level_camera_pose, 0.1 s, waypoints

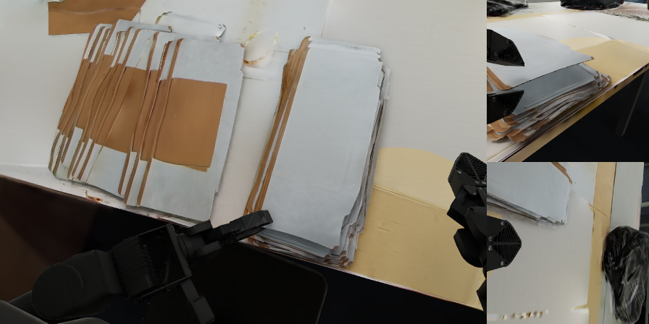R 246 512 109, 8 60 80, 100 -1 -10, 0. L -68 656 40, 78 54 33, -46 84 -29, 33. Camera 719, -15 96 24, 99 16 0
R562628277508560580600499490000 L483664260578554533454584471033

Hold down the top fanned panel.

R561628277507560580600499491000 L479664256577555532453583468034
